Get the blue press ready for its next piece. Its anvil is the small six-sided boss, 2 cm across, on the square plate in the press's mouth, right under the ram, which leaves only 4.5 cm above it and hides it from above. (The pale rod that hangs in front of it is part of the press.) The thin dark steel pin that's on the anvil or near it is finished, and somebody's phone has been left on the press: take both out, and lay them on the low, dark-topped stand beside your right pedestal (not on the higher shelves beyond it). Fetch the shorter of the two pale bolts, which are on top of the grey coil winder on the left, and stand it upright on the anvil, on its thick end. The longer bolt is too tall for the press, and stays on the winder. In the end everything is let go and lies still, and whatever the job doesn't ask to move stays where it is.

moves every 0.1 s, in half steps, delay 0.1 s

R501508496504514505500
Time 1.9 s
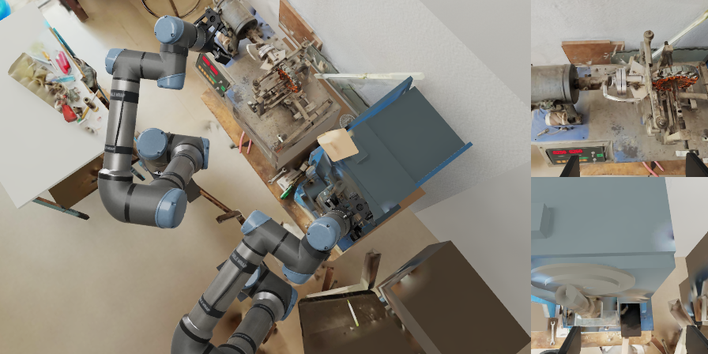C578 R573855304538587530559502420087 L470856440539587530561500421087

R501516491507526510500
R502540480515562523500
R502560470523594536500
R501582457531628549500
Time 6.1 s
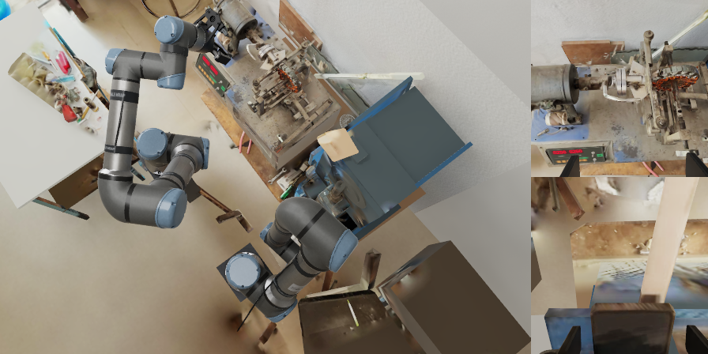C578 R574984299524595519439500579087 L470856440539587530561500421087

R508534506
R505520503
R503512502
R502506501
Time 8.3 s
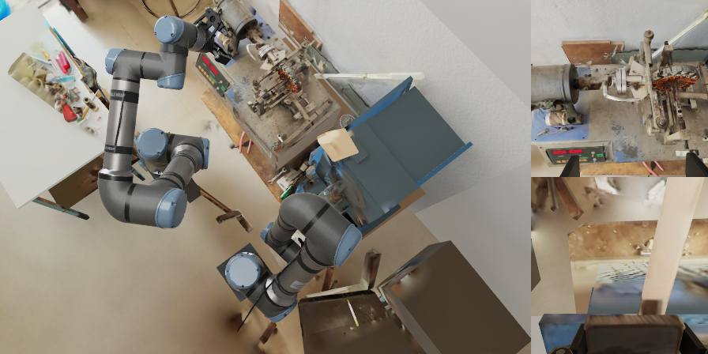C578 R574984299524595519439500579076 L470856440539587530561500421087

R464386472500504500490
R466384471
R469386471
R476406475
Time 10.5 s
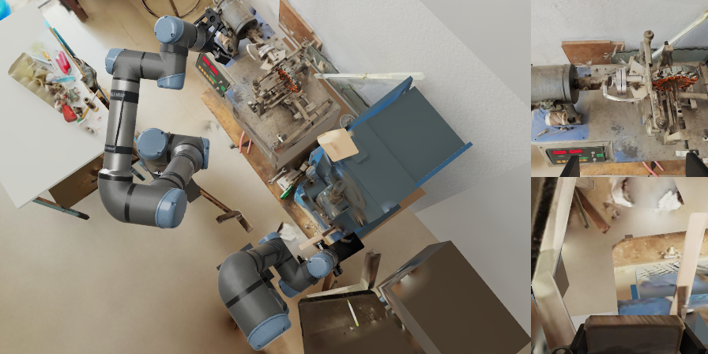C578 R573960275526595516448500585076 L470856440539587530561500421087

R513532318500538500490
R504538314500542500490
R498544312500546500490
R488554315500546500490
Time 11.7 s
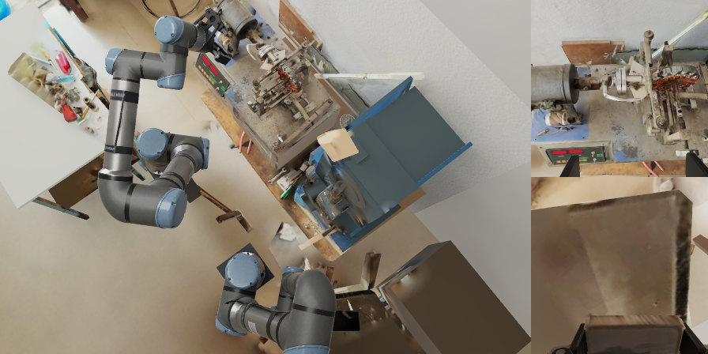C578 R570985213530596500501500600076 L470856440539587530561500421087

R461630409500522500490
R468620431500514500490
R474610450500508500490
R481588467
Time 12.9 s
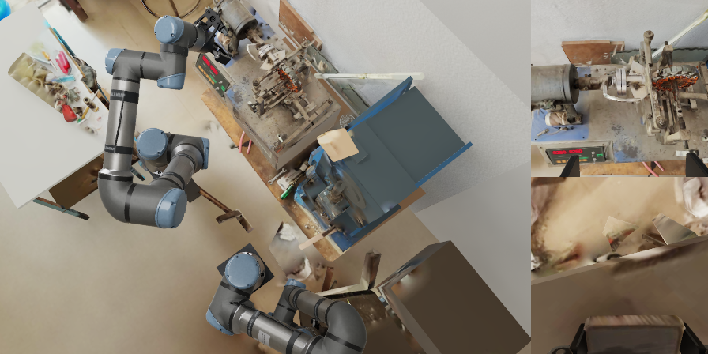C578 R564999198529596496513500599076 L470856440539587530561500421087

hold
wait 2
R500500500500500500514
R500500500500500500512
R500498500500500500512
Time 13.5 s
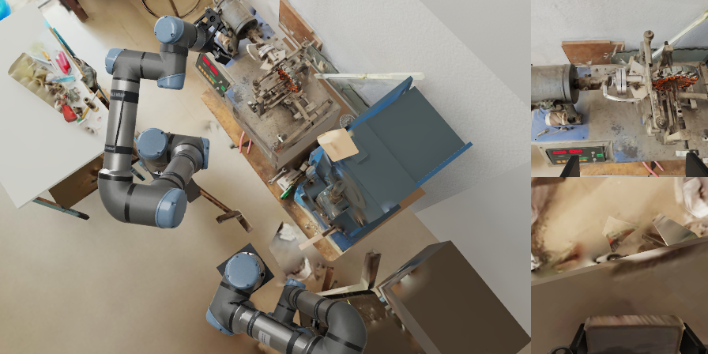C578 R563999198529596496513500599076 L470856440539587530561500421087

R500498500500500500512
R500500500500500500510
hold
hold
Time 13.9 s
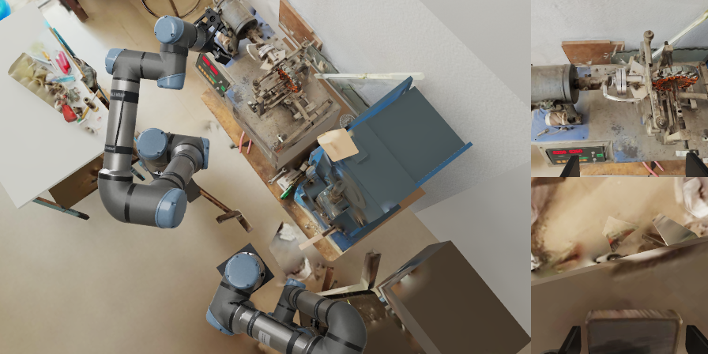C578 R564999198529596496513500599087 L470856440539587530561500421087

R500486503 L497508505498498499500
R503474507 L491514509498496499500
R501444520500498503500 L482534522495488497500
R500418532498496506500 L471552534495484494500
R480412559492480521460 L462570544493476493500
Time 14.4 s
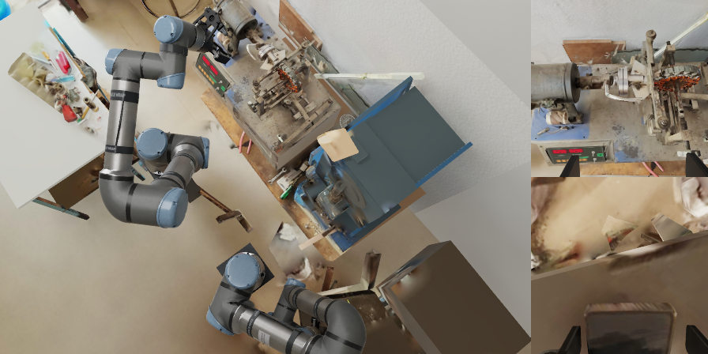C578 R564999200529596496513500599087 L469858442539587530563499422087

R461412583485466536460 L455584554491472491500
R436434611474440555460 L450592557490470490500
R415454631463420569490 L447596561488468489500
R410468637453400577460 L446598562488468489500
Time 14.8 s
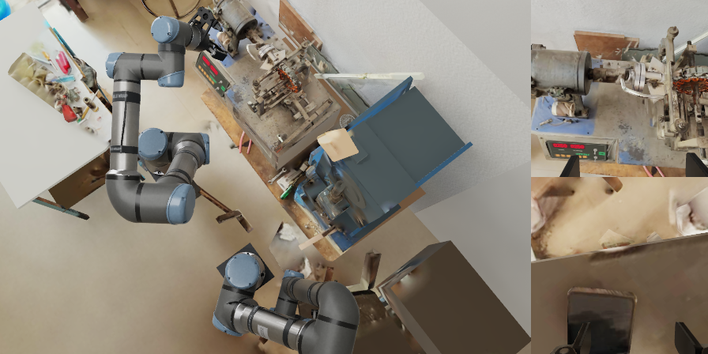C578 R561999209516598494499506600065 L464867447538587531570495429087

R413476637446386580462 L445600564488468489500
R429476628441376573473 L445602564488468489500
R445474623437368568473 L445602564488468489500
R466468618433364560485 L445602564488468489500
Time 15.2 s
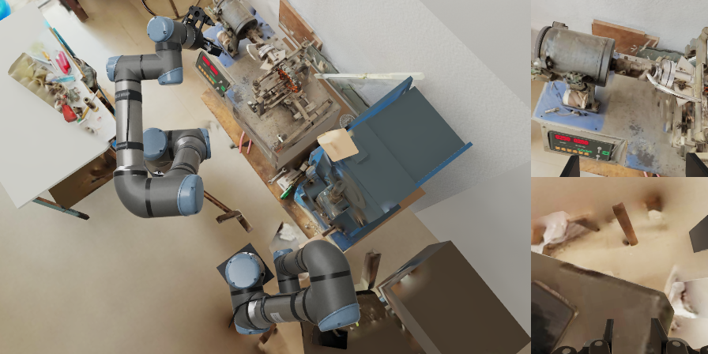C578 R551996227491596475452518586028 L458878455538587532579488439087

R484464616431362552500 L445602564488466489500
R502458622428360542500 L445602564488466489500
R515452628424360535500 L445602564488466489500
R528446644423360522500 L445602564488466489500
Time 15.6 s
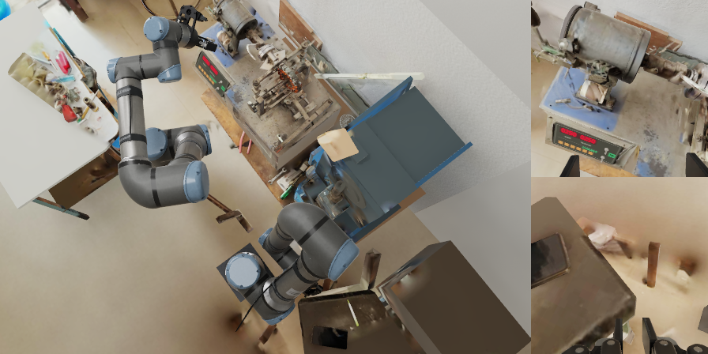C578 R547993241493583444410519539020 L451890463537587534586482451087

R535438659420360512500 L445602564488468489500
R535432676422362499500 L445602561488468489500
R534426691424364490500 L445602561488468489500
R527422705431370480500 L445602561486468488500
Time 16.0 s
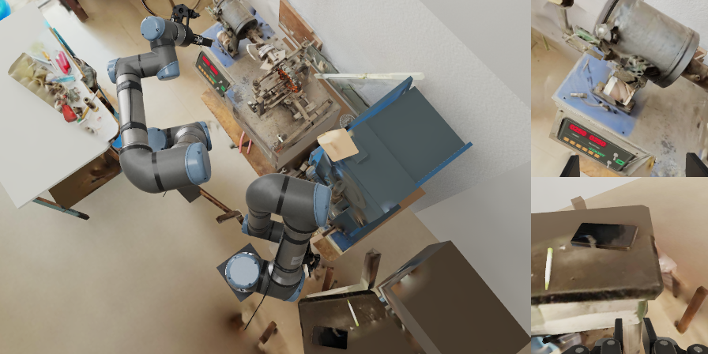C578 R551986260527561426404514477020 L445902471536587535590476465087

R520420715438374473500 L445602561486466488500
R511418721447382467500 L448598559488468489500
R504418723452388464500 L450594557488470489500
R496420725461396462500 L460576546491476491500
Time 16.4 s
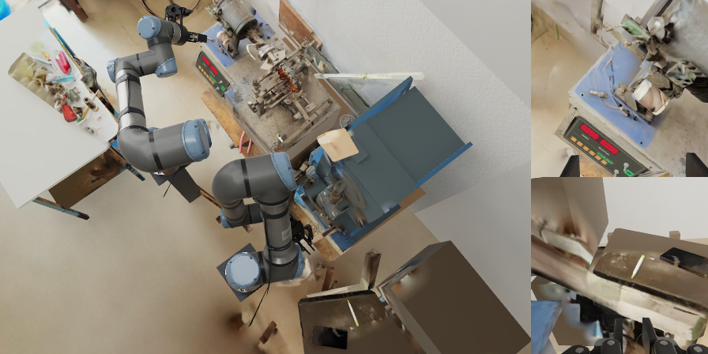C578 R555975288573535442435509424020 L437915480535587535593470480087

R492420727466400461500 L467562536493480493500
R491424717472408463500 L479542522496486495500
R490428708477414467500 L488526514498492496500
R490442670482432473500 L494516505
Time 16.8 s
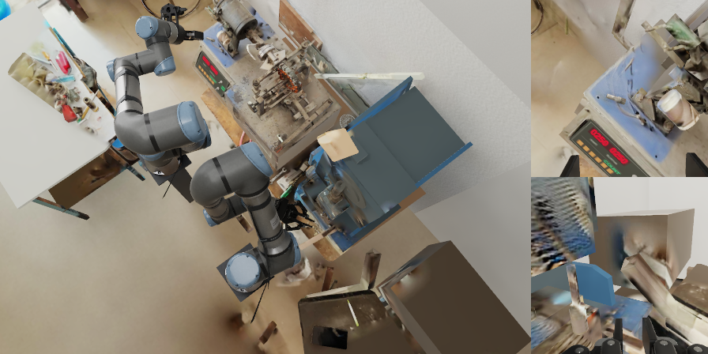C578 R555967311594517469468505405020 L434921484535587536594467488087

R493454635485446480500 L496510502
R494470589490464486500 L498506499
R496482554494478491500 L498504499
R499490529498488496500 L501504498
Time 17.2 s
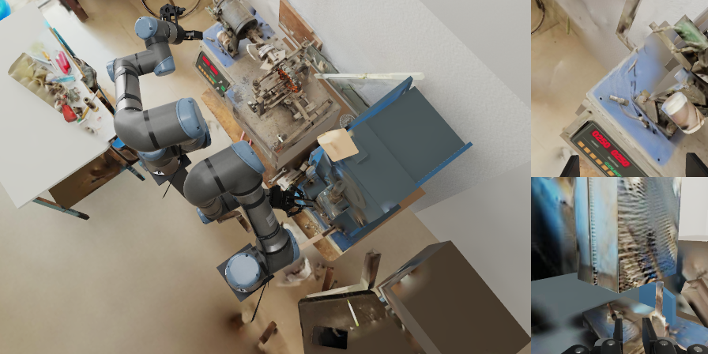C578 R554961329599507492492501400020 L433922484535586536594467489087

R500494514 L501504498
R501498506 L501504498
L501504498
L501504498
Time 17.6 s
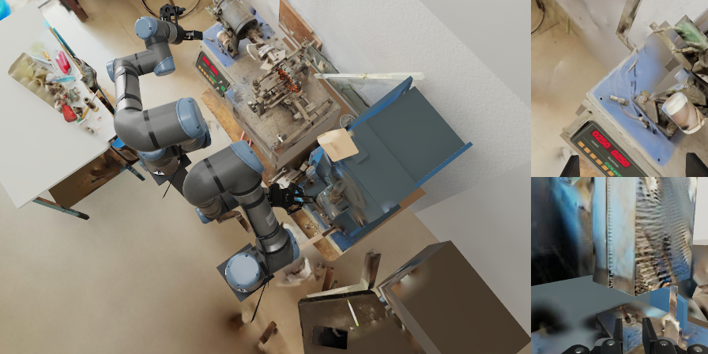C578 R554960331600505496496500400020 L433922484535586536594466489087

L501504498
hold
hold
hold
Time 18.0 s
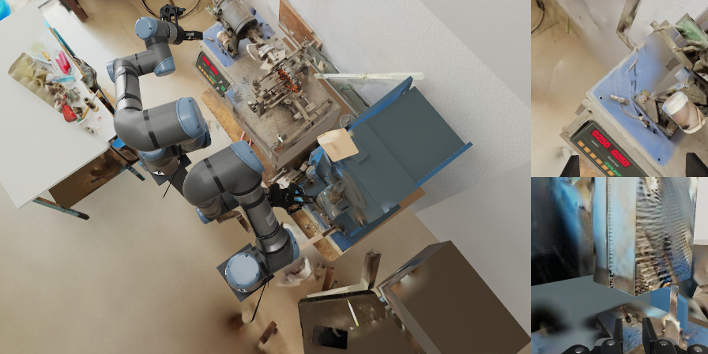C578 R554960331600505496496500400020 L433923484535586536593466489087

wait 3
R504500501499498502500
R510500500499494502500
R526504498499486504500
R538506498500480507500
R551506497500476507500
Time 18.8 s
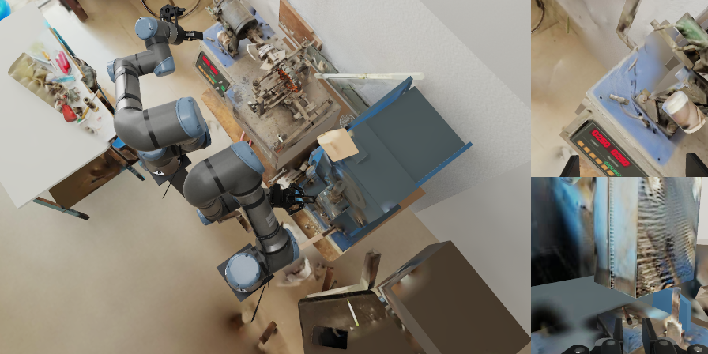C578 R555960331600506499499500400020 L433923484535586536593466489087

R558508497500474507500
R557506499500478507500
R554506499499484504500
R546504501499490502500
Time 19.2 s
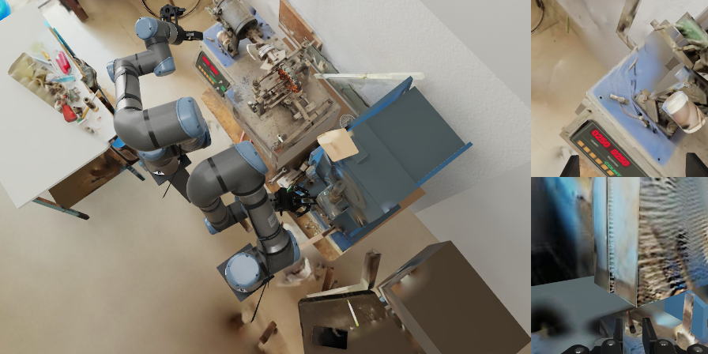C578 R561962331599510509509500400020 L433923484535586536593466489087

R540504502
R530504502
R522504501
R514504500
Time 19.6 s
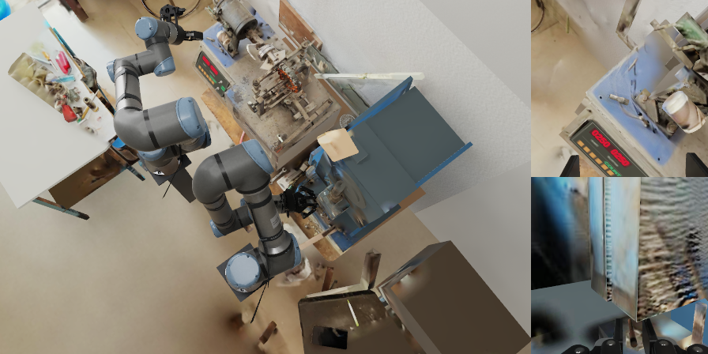C578 R566962332599510512512500401020 L433923484535586536593466489087

R508502499
R506502499
hold
hold
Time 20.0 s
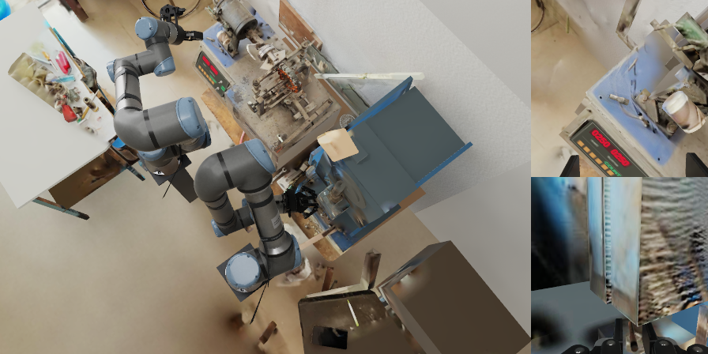C578 R568962332599510512512500401020 L433923484535586536593466489087

hold
hold
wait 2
R500502500500500500480
R500502500500500500480
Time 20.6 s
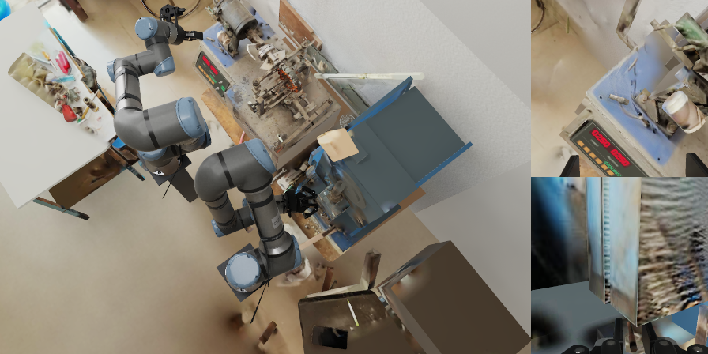C578 R568962332599510512512500401020 L433923484535586536593466489087

R500502500502500501480
hold
R500500500500500500494
R498500499500500500495
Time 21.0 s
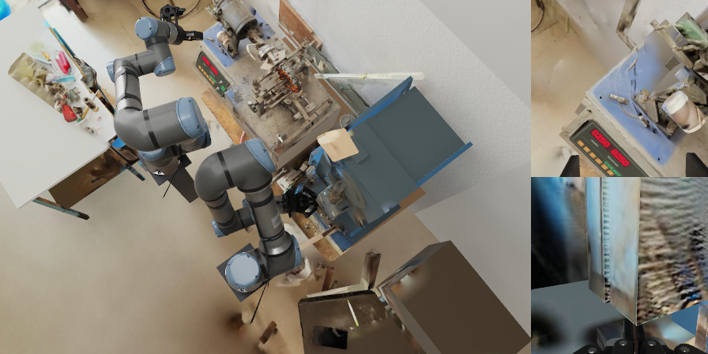C578 R568962332599510512512500401005 L433923484535586536593466489087

R498500499500500500495
R498500499500500500495
R493498500
R488496499
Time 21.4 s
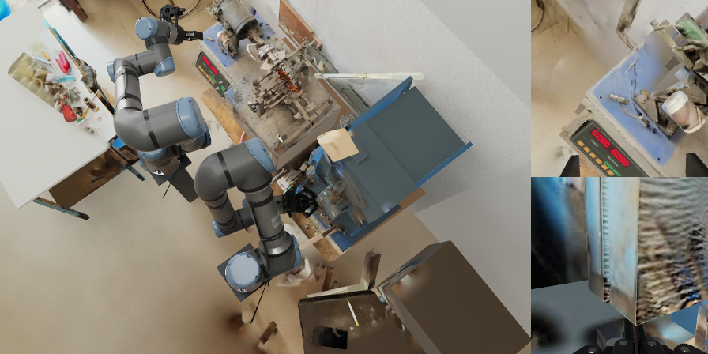C578 R568962331599510512512500401005 L433923484535586536593466489087

R470492498500504500495
R452488498500510500495
R427488495500518500495
R409490490501526498495
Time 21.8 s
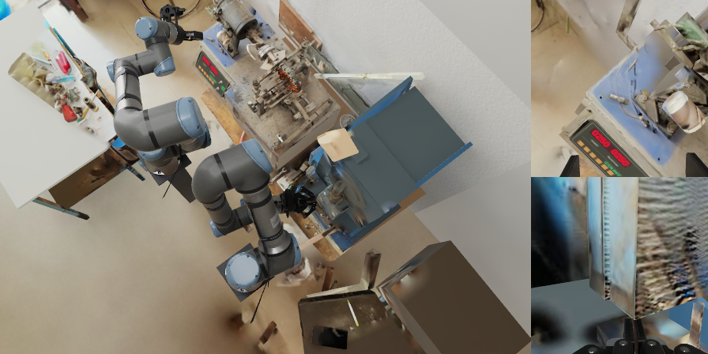C578 R565962331599510510511499401005 L433923484535586536593466489087

R413500460502540504495
R422510433503552510495
R454528384507566522495
R481544347507576532495
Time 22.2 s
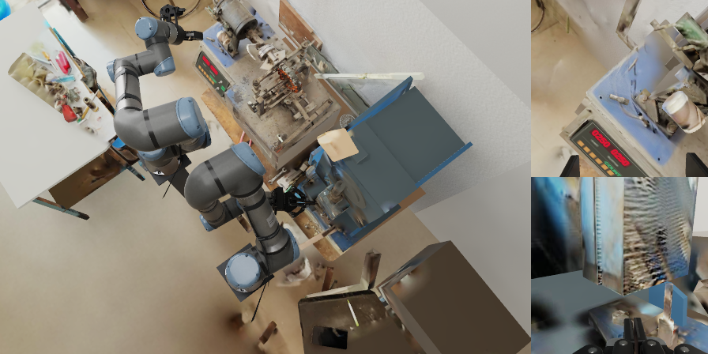C578 R555962325599512492492500400005 L433923484535586536593466489087

R507558317511582540495
R525566298513586544495
R535568287519586543495
R540566284522586542495
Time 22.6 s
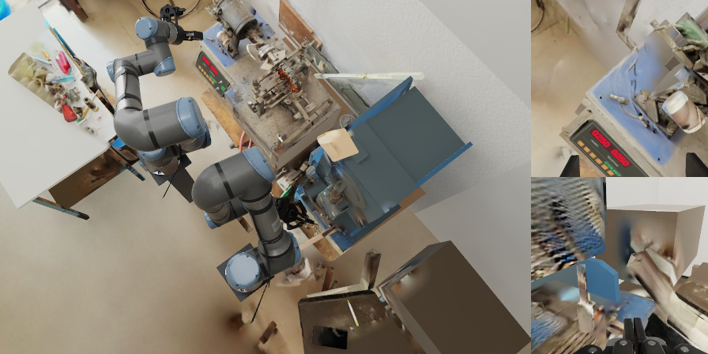C578 R556969303587529460459500409005 L433923484535586536593466489087

R541562279525586537495
R541558279527586534495
R536552276530586526495
R533548276531588522495
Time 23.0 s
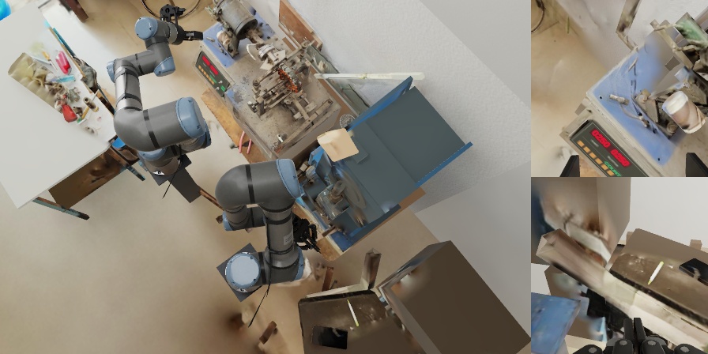C578 R561976280566544439432500427005 L433923484535586536593466489087

R532548275530590514495
R530548274529592508495
R540556281524594505495
R548564287520596502495
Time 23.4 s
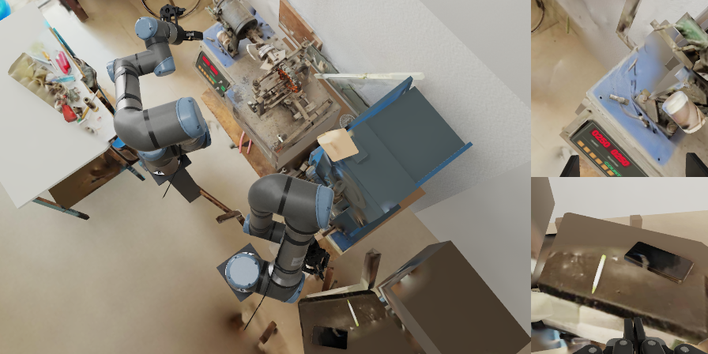C578 R566982253536556426410501457005 L433923484535586536593466489087

R565578308515590503495
R576590326509584504495
R574596361502566504495
R568600389495550504495
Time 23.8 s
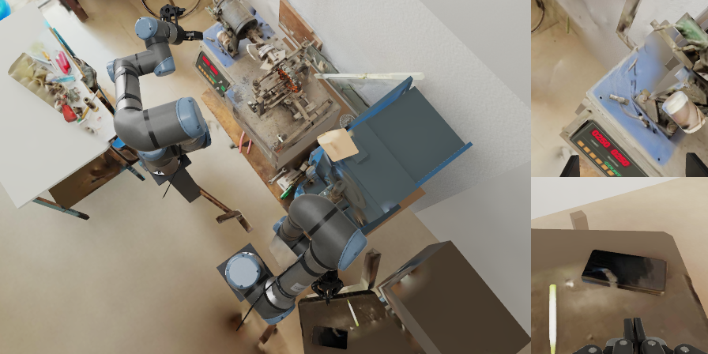C578 R573991230506562422400502494005 L433923484535586536593466489087

R549588424492532504495
R533576450490518503495
R520556472493510503495
R510540485494504501495
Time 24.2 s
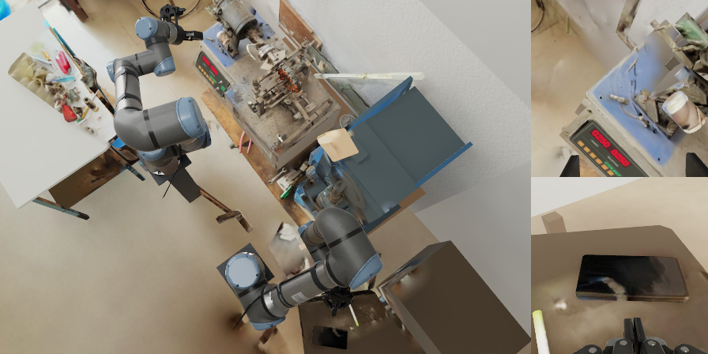C578 R580999219491560420401500511005 L433923484535586536593466489087

R505524493
R502514497
R502506501
hold
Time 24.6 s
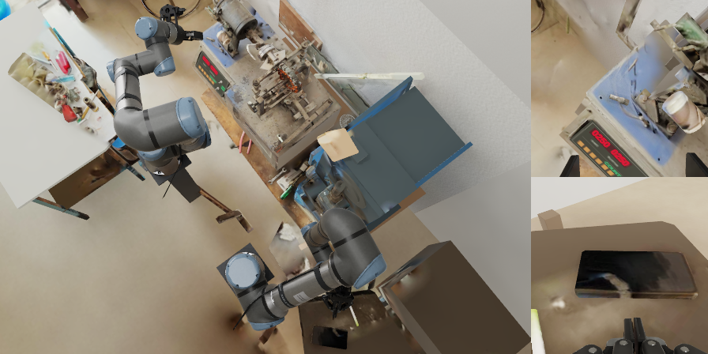C578 R580999218491558419401500511005 L433923484535586536593466489087

hold
hold
R502500501500500500519
R502500501502500501519
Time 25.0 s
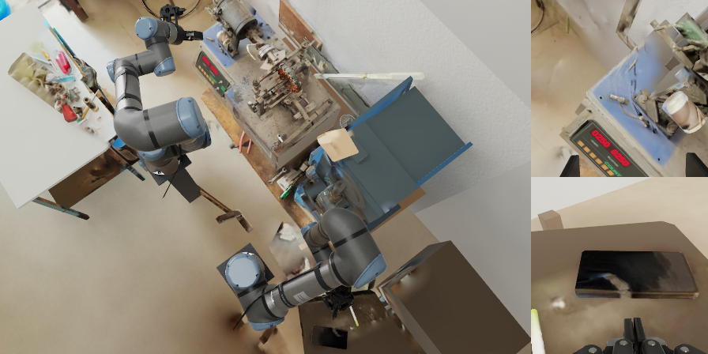C578 R580999218491558419401500511005 L433923484535586536593466489087

R502500501502500501519
R502500501502500501519
R499492504503500500508
R498486506
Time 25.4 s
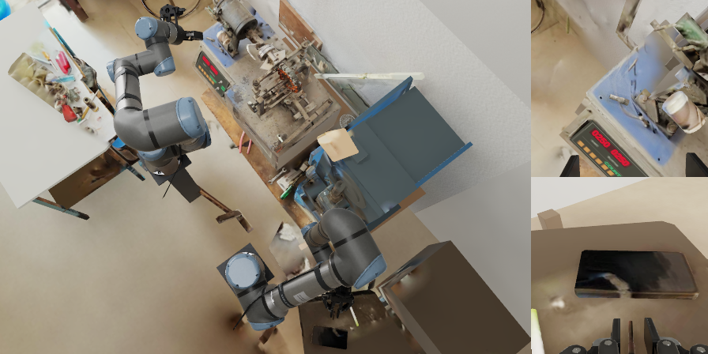C578 R580999217490558419401499511024 L433923484535586536593466489087

R494466515507496497500
R487450522508492499500
R475430546508480499500
R462416564508468499500
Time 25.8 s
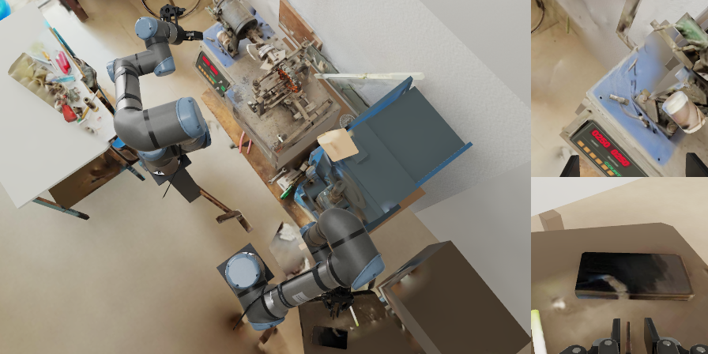C578 R580999219492560421400500510024 L433923484535586536593466489087

R450408585506456499500
R442406599506448499500
R447420590503452500500
R454436575503458500500
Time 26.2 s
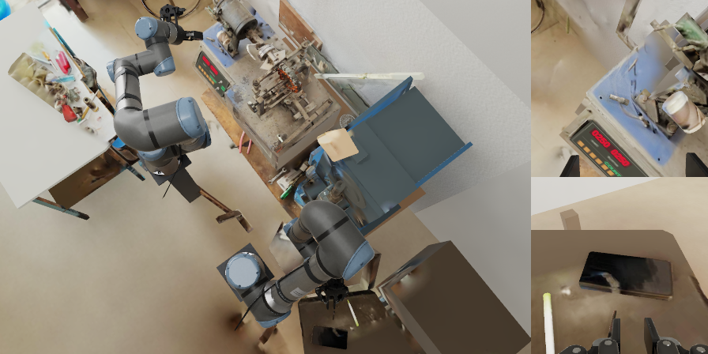C578 R574992228505562422400500494024 L433923484535586536593466489087

R469458551500472500500
R481474531500482500500
R490486517500490500500
R494494508
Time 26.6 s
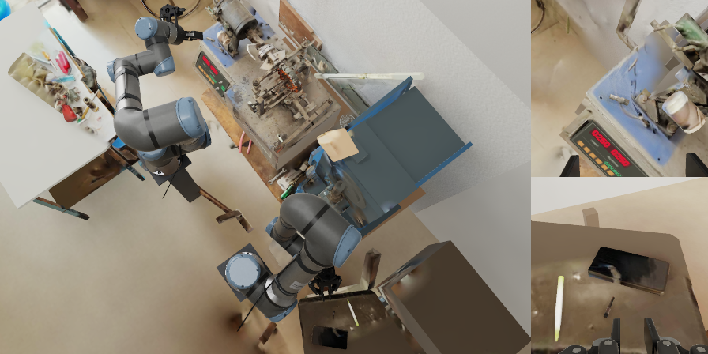C578 R570986235515563424402500480024 L433923484535586536593466489087

R498496503
hold
hold
hold
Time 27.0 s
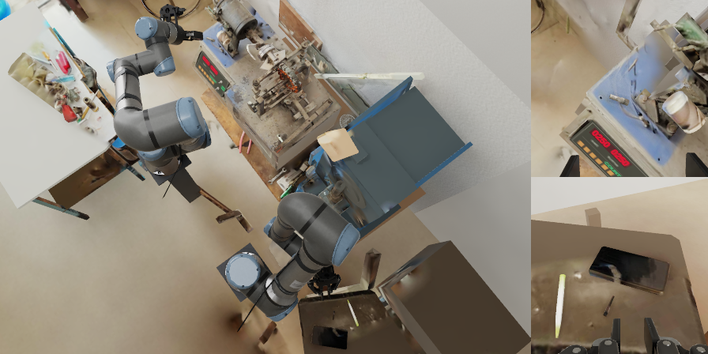C578 R569986236516563424402499478024 L433923484535586536593466489087

hold
L500506503496490499460
L501514508491480499460
L503532520480454498460
L505548531471430496490
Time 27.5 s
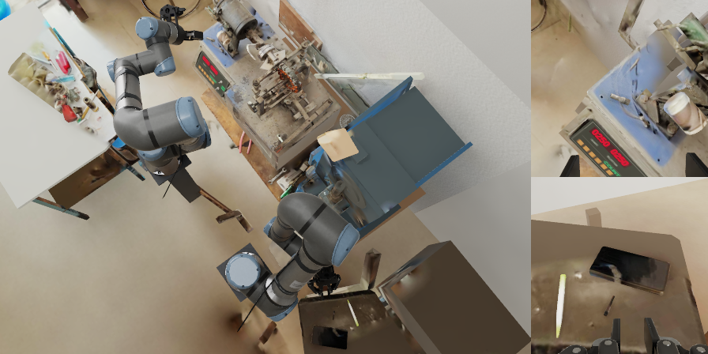C578 R570985236517563424402500478024 L433924485534587535594466495073

L509566543457404494460
L512580552451384493460
L513590558444370492472
L516598560441360493472
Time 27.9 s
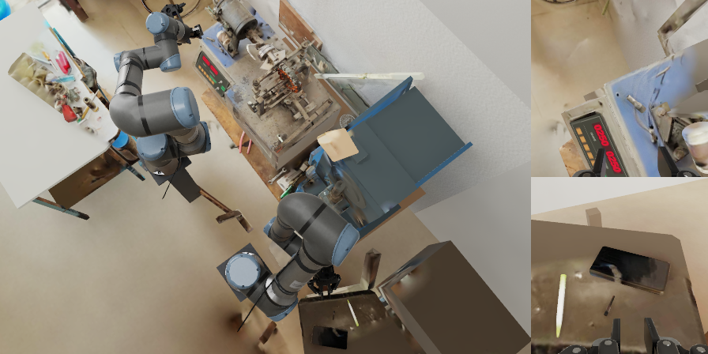C578 R570985236517563424402500478024 L434932490523593530586466539035

L523600561446370494484
L529600560450382494500
L540596555463412496500
L549590549475438497500
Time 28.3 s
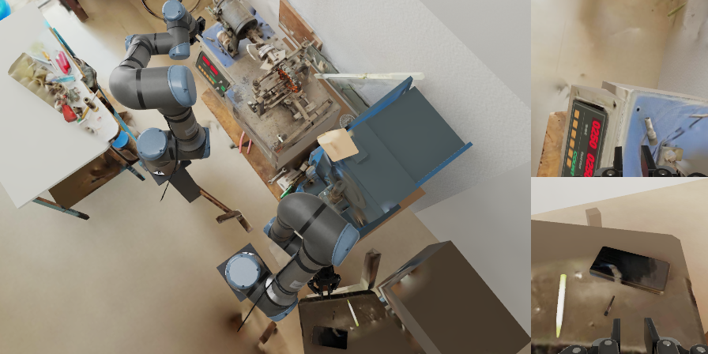C578 R570985236517563424402500478024 L437944497513598517552478583019

L552576541486464500500
L552566537493480500500
L544548528497490500500
L534534521
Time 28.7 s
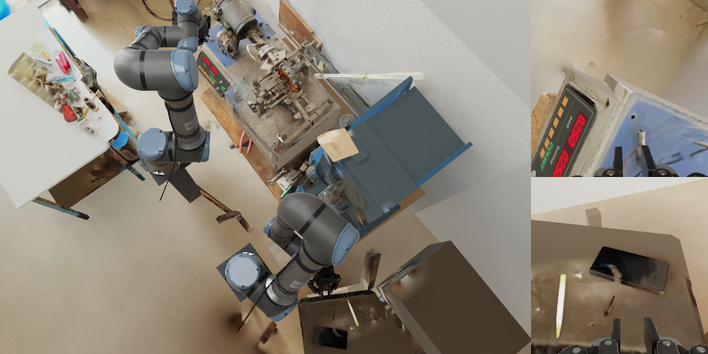C578 R570985236517563424402500478024 L443952501511598513539483590019

L521520515
L513510509
L505504506
L502502504
